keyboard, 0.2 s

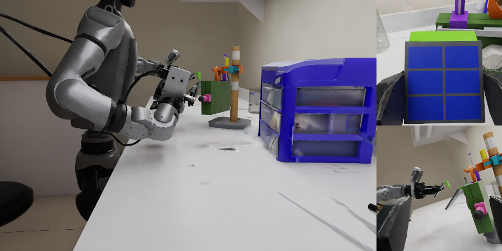R -18 46 733, 23 -44 87, 95 31 -9, 65. L 6 47 1111, 94 23 -26, -27 -1 -96, 60. Camera 208, 0 21 98, 100 0 0

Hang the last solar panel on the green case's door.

L> d14 r2 s9 e3 j1 x41
